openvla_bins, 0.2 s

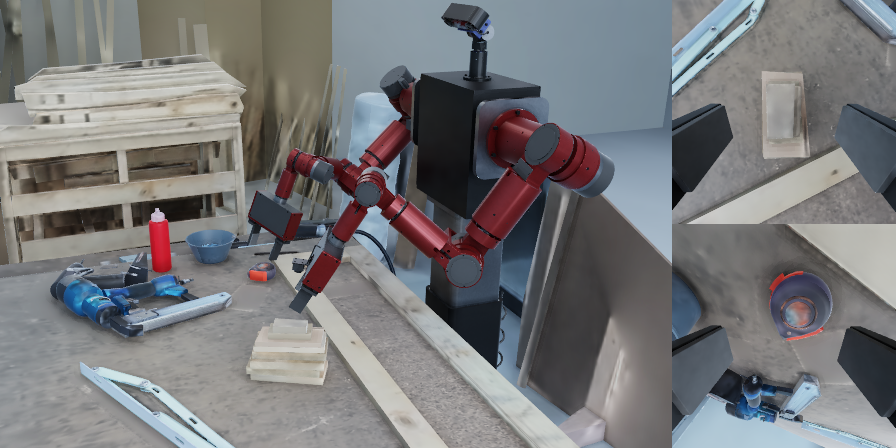R -206 68 2147, -34 89 29, 72 45 -53, 78. L -76 154 1623, -51 79 34, 9 -35 93, 78. Camera 893, 0 -94 -34

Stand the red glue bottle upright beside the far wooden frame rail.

118 129 128 122 131 135 253 128 128 128 128 128 128 253
